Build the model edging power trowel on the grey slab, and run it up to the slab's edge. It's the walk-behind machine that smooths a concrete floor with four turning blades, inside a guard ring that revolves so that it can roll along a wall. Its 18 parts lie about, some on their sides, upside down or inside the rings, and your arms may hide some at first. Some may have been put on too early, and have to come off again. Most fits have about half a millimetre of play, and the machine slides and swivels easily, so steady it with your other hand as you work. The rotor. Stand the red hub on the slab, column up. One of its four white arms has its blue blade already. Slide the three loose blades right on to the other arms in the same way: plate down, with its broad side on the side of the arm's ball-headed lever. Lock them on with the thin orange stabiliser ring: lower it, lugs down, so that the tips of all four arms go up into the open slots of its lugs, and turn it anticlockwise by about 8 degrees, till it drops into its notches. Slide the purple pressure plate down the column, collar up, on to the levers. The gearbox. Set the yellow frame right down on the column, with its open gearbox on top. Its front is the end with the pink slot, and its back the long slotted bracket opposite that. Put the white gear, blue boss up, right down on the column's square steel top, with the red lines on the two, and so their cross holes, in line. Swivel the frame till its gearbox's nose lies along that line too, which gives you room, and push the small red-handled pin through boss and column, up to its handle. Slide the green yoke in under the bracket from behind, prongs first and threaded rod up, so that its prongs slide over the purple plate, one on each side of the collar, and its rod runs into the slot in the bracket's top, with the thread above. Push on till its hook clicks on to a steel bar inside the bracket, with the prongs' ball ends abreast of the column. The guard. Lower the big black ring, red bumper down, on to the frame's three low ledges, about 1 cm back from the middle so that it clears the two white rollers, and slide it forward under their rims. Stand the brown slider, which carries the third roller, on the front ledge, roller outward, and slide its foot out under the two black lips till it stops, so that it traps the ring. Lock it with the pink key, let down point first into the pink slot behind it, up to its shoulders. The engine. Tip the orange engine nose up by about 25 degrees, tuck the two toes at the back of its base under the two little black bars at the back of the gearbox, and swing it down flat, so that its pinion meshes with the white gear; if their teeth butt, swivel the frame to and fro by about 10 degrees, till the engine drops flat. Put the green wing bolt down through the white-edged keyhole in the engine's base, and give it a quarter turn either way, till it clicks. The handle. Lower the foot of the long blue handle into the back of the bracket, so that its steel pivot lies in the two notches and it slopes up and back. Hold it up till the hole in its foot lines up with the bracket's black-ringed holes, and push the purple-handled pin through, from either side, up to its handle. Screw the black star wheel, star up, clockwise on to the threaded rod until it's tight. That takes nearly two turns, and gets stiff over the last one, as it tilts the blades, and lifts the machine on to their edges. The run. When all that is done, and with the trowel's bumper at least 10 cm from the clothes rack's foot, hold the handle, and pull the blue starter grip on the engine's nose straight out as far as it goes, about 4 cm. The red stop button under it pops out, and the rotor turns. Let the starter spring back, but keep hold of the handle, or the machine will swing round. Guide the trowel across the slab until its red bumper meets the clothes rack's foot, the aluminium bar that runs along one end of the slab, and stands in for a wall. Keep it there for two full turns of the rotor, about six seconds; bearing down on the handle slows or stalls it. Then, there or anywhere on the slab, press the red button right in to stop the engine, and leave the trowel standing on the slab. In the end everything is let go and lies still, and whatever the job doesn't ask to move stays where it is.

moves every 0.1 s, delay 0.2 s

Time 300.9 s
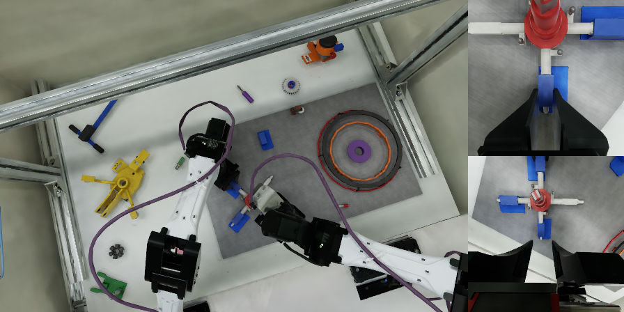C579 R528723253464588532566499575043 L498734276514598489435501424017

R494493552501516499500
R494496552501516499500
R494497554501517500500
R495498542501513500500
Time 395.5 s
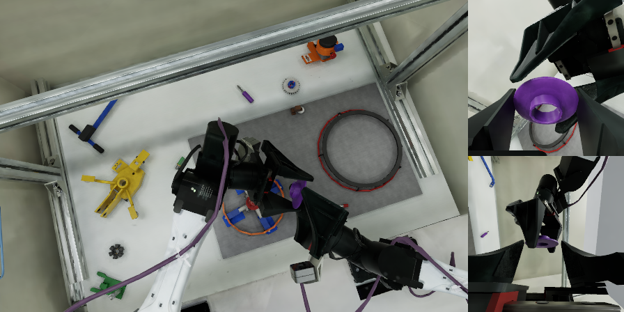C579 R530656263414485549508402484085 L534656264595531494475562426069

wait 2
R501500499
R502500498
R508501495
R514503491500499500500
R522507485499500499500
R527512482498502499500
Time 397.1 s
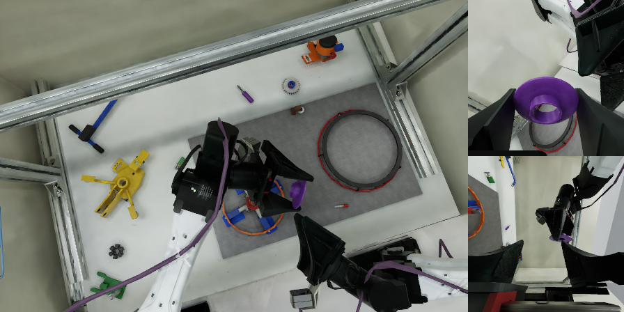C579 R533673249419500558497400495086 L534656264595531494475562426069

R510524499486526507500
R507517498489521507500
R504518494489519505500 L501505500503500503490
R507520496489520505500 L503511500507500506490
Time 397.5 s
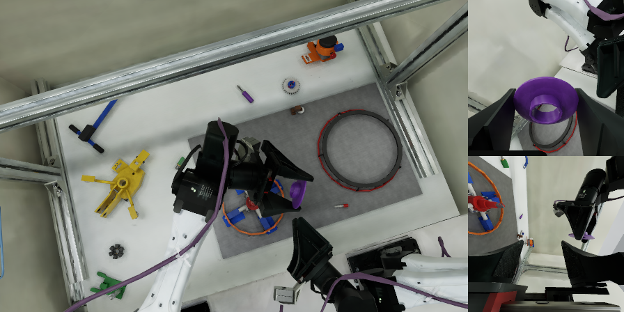C579 R533684248432509573494400507086 L534656264595531494475562426069

R504523495490520503500 L505520500513501510490
R503527493491518501500 L507527500517502514490
R508527495493517499500 L505532500520503517490
R510523495494516499500 L503535502521503518490
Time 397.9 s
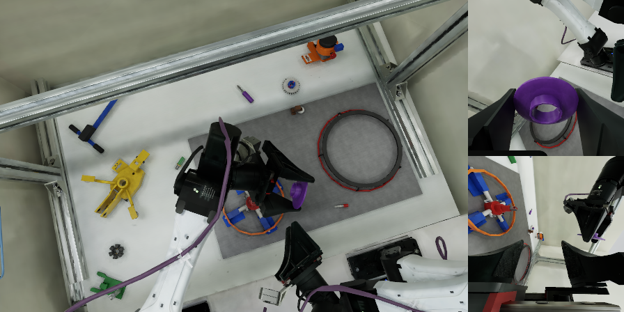C579 R531691245443516580498402519086 L535659263593536496471565430069

R510520495494516499500 L501536504522504519490
R510520496495515499500 L499537505522505520490
R511518497497514499500 L496539504522507521490
R512515498498513499500 L495539504521508521490
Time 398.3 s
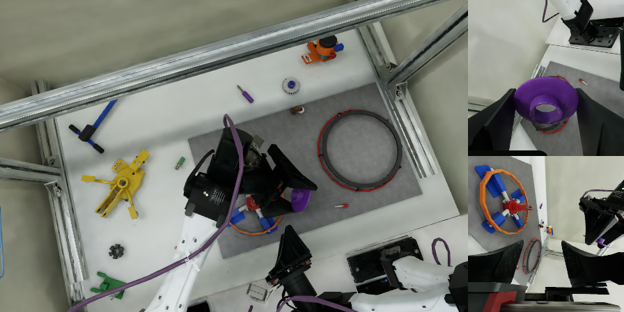C579 R529700242454526585499404529086 L537668262586551501459571443069

R511506499500509499500 L492540505520509522490
R510499500501506500500 L491540506520510522490
R509494501502503500500 L489541505519511523490
R506493501 L487541506518511523490
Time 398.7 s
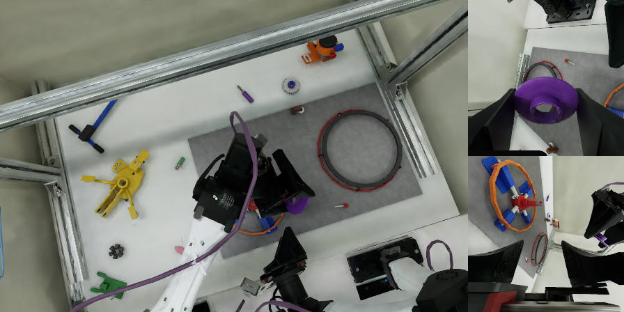C579 R530706241464530588502406533086 L536677261576565506442572461069

R503492500 L485542505517512523490
R502492500 L483543505515513524490
R502493500 L481544504514513525490
R502494501 L480544503513514525490
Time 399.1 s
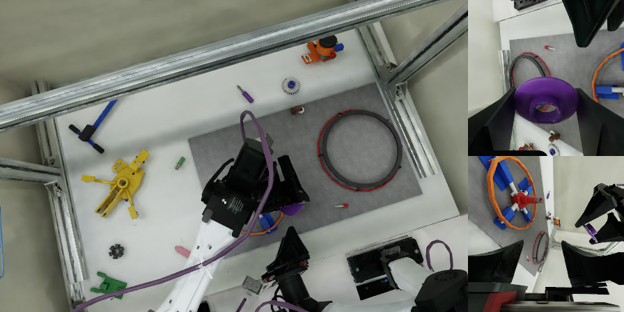C579 R532706241465530589504406534086 L534685261564576512426565481069

R501495501 L478545503511515526490
R500495501 L477544503511515526490
R499496501 L475542503510515526490
R499497501 L475541503509516526490
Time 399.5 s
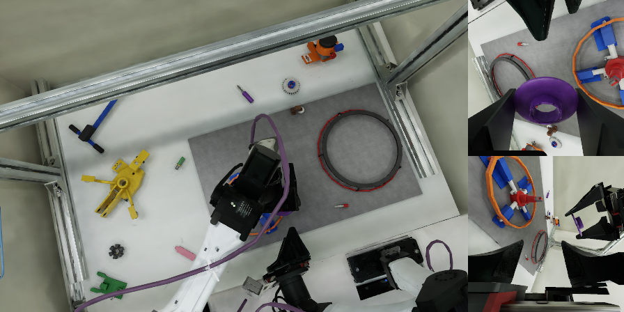C579 R532706241466530589502406533086 L529692261550585517414551500069

L474538503509516526490
L473536504509517526490
L472535503508517527490
L473532504507516526490
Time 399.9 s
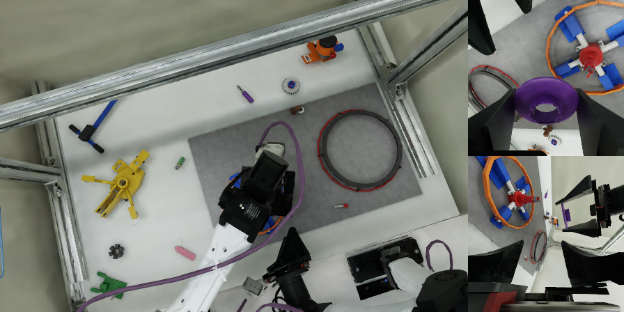C579 R532705241466529589503405532086 L524699261535591521407532518069

L478525505505513521490
L480524504503511519490
L481523504502509517490
L484522502500507514490
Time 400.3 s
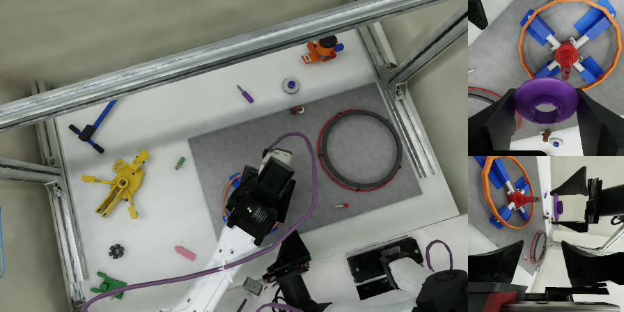C579 R532705241466528590503405531086 L519704261522594525406513533069

L488523502499505512490
L491522502499504509490
L493521502498503508490
L495522503498502506490
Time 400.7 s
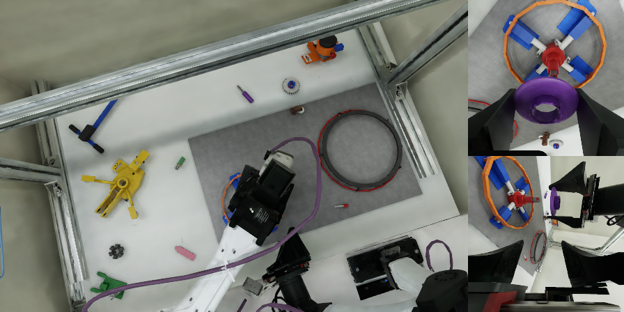C579 R532705241465528589503405531086 L516706261515595527408504539069

L497521504499501505490
L497521504499501505490
L497519504499501505490
L498515505499501504490
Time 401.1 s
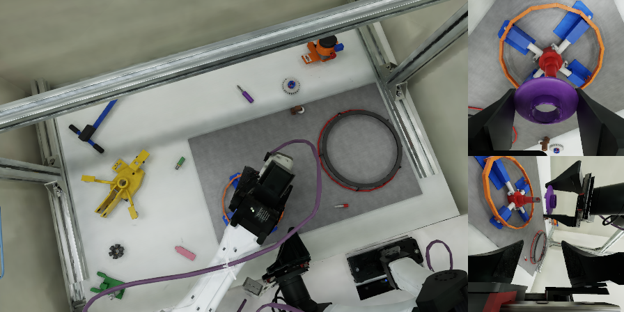C579 R532705241465528589503405531086 L515709261514596526408502540069

L498514505499501504490
L497515504499501504490
L497515503498501504490
L497513502498500504490
